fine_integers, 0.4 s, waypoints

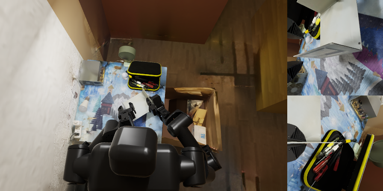R 403 -60 101, 63 44 -64, 55 -84 -2, 3. L 340 83 159, 63 16 -76, -36 93 -11, 44. Camera 39 -34 1357, 30 1 -96, 2 -100 0
40280,-5979,10143,-25208,-7377,-11713,311,34008,8255,15856,-4966,23817,357,4409

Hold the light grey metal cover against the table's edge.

38168,-14331,9080,-23106,-10897,-10615,0,32499,5374,14782,-3293,24882,-1081,4466
